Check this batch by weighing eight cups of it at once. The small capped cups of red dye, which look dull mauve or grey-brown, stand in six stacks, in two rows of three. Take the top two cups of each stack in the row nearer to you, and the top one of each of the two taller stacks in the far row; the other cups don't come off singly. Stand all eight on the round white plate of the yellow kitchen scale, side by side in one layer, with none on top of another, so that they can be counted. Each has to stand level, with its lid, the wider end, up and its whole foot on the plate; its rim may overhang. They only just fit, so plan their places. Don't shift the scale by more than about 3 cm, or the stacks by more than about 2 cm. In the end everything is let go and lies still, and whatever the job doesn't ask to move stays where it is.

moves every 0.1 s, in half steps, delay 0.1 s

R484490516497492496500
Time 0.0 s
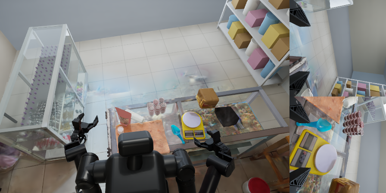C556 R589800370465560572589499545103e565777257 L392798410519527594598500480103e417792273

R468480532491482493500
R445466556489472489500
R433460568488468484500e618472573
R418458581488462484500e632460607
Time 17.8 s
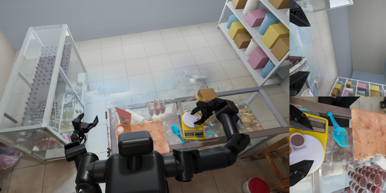C556 R582807401450586494488500599075e610737322 L392798410519527594598500480103e417792273

R390454541502520500500
R380464544502522500493
R371472547502524500493
R369482546502524500489
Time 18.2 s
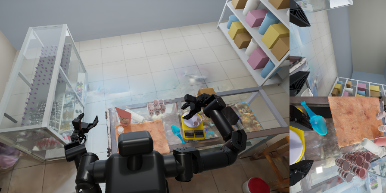C556 R561800410450587502506501600073e609737325 L392798410519527594598500480103e417792273

R369488546504524500493
R374492545502522500491
R378492541502520502494
R390492539504520502494
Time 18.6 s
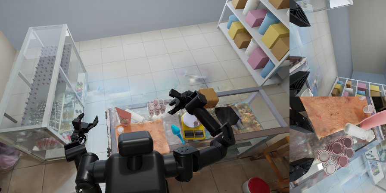C556 R536799419452587512525501597063e600745335 L392798410519527594598500480103e417792273

R403492534502518500500
R422494527502514500500
R437494522502510500500e447524536
R469496510
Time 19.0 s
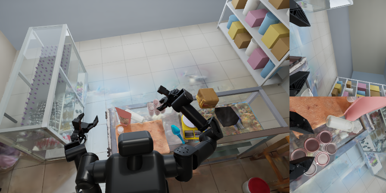C556 R518798426454587519538500592058e589752346 L392798410519527594598500480103e417792273

R484496500
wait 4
R502506500
R502516500
R502524498
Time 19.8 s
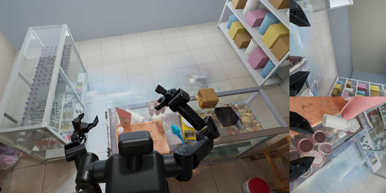C556 R516799427454587519538500592058e586754347 L392798410519527594598500480103e417792273

R502526500
R500522500
R500520500
R502514500
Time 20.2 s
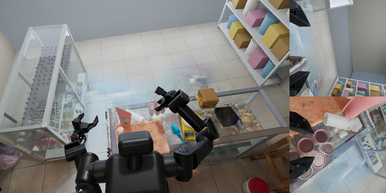C556 R516803426454587519538500592058e585755346 L392798410519527594598500480103e417792273

R502510500
R502506500500500500481
R500504500500500500481
R500502500500500500486
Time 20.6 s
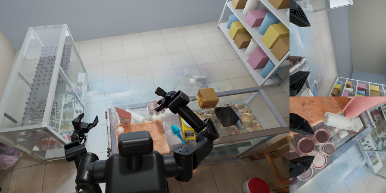C556 R516804426454587519538500592050e585756346 L392798410519527594598500480103e417792273

R502502500500500500495
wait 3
R502498500500500500506
R502494500
R500486500
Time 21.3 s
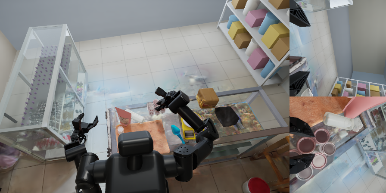C556 R516804426454587519538500592043e586756346 L392798410519527594598500480103e417792273

R500478500
R519476490500502500500
R538478483500504500500
R566484472500506500500
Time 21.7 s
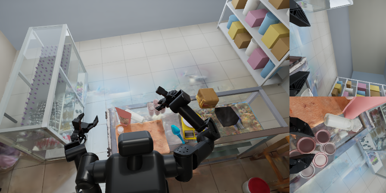C556 R519801425454587519539500592043e588754344 L392798410519527594598500480103e417792273

R581490462500508500500
R598502454500510500500
R607510449500510500500
R618526444500512498500
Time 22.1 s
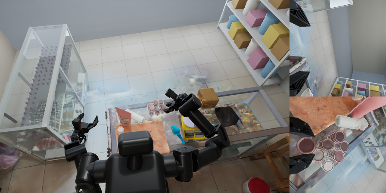C556 R536799418455586522544500590043e599752332 L392798410519527594598500480103e417792273

R620534442500512498500
R616542440496510500500
R616544440496510498500
R610542445496512498500e513502411
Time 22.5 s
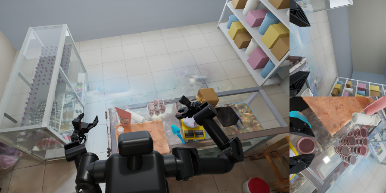C556 R559804408456586527551499586043e609747313 L392798410519527594598500480103e417792273

R597536448496510500500e502516420
R574526457498508502500
R560518467498508500500
R530510482
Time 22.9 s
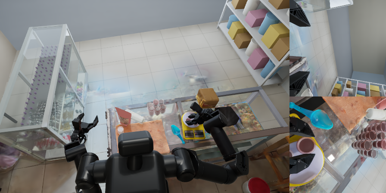C556 R576810400459587528556499583043e610748299 L392798410519527594598500480103e417792273

R509504493
hold
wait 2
R498508500
R498516502
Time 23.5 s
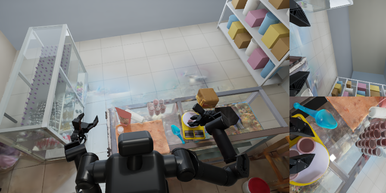C556 R579811398459587528557500582043e610749296 L392798410519527594598500480103e417792273

R500526502
R502528502
R502526500
R502522500
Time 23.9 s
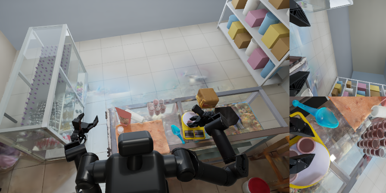C556 R579815398459587528557500582043e609750296 L392798410519527594598500480103e417792273

R504514500
R506510501
R506506503
R506506503
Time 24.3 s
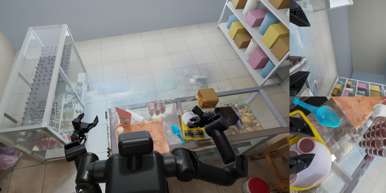C556 R579818398459587528557500582043e609750296 L392798410519527594598500480103e417792273

R504502502
hold
hold
hold
R502500500500500500533
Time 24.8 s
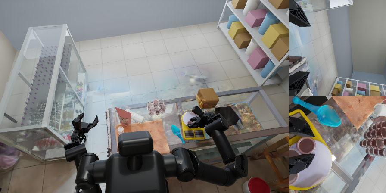C556 R579818398459587528557500582043e609751296 L392798410519527594598500480103e417792273

R502500500500500500533
R502498500500500500526
R500496500500500500510
R500486500
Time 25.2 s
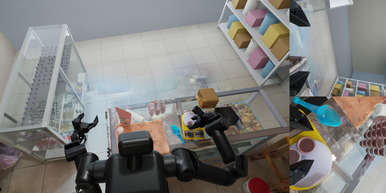C556 R580818398459587528557500582074e609750297 L392798410519527594598500480103e417792273

R498476500
R480456512
R463442522
R441436539
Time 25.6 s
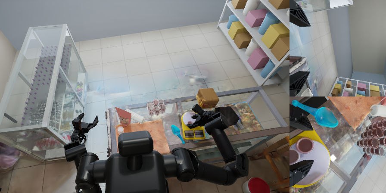C556 R578812399459587528557501582075e610749299 L392798410519527594598500480103e417792273

R426442547502500500500
R410448557
R401452564502500500500
R392460571504500500493
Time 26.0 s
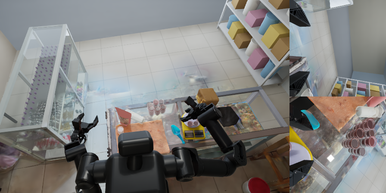C556 R563803408460587528559501581075e609747313 L392798410519527594598500480103e417792273

R384464576504500500493
R380476578504500500489
R380482578504500502493
R385490570502498502491
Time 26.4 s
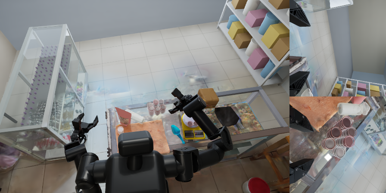C556 R539799424460587530560500580066e596752336 L392798410519527594598500480103e417792273

R393492565502500500494
R404492559500500500494
R413494552
R434496542
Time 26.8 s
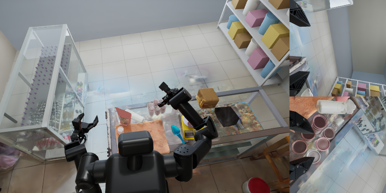C556 R522799435460587530560500580059e582754350 L392798410519527594598500480103e417792273

R446496532500502500500
R472498517
R487498504
hold
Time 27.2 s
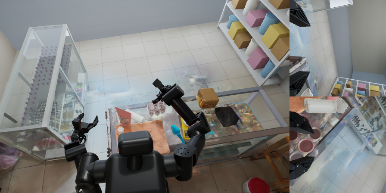C556 R513798440461587530561500579058e574754356 L392798410519527594598500480103e417792273

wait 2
R500508500
R500518500
R500524498
R500526498
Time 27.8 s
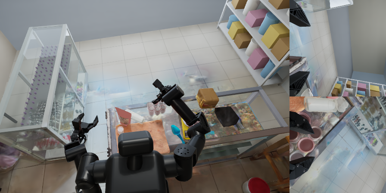C556 R513800441461587530561500579058e574754356 L392798410519527594598500480103e417792273

R500520500
R498518498
R498512500
R498510498
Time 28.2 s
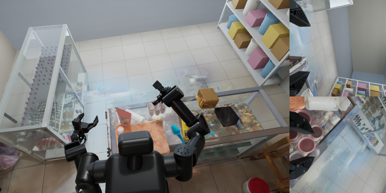C556 R513804440461587530561500579058e574756354 L392798410519527594598500480103e417792273

R498504500500500502481
R498502500500500502481
R498500500500500500486
R498502498500498500495
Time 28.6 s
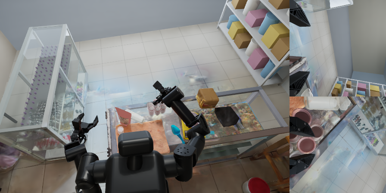C556 R514805441461587530561500579044e574757354 L392798410519527594598500480103e417792273

hold
hold
hold
R500498500500500500506
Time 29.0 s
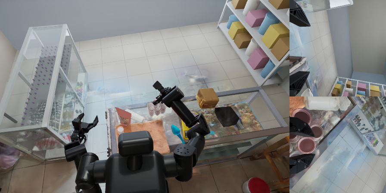C556 R513805441460587530561500579043e574757354 L392798410519527594598500480103e417792273

R500494500
R500486500
R500478500
R517476490502502500500
R537476480502504500500
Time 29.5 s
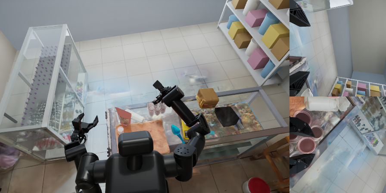C556 R514802440461587530561500579043e575756354 L392798410519527594598500480103e417792273

R564484468500508500500e557492467
R578490459500508500500e566494454
R598498456502510498500
R601510446500512500500
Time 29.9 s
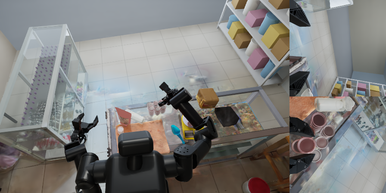C556 R527799433462587533565500576043e585755347 L392798410519527594598500480103e417792273

R610526439498512500500
R615534438500512500500
R613538437500512500500
R611542437498514500500
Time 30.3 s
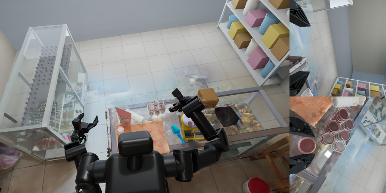C556 R548803422464586536571500571043e598757329 L392798410519527594598500480103e417792273

R600538442498512500500
R591532445498510498500
R572522454498508500500e526480433
R557516465498506500500e518482450
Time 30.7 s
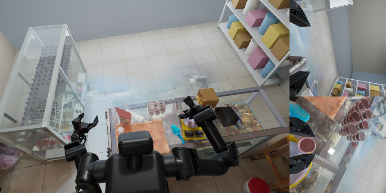C556 R566809412467586538576500565043e605756312 L392798410519527594598500480103e417792273

R534510482
R513506492
hold
hold
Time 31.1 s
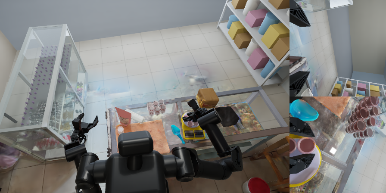C556 R572811408468587538577500564043e607754306 L392798410519527594598500480103e417792273

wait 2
R500506502
R500516502
R502526500
R500530500
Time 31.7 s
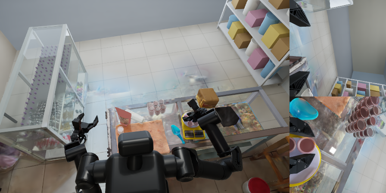C556 R572812409468586539577500564043e607754306 L392798410519527594598500480103e417792273

R500528498
R500522498
R502516496
R503512494
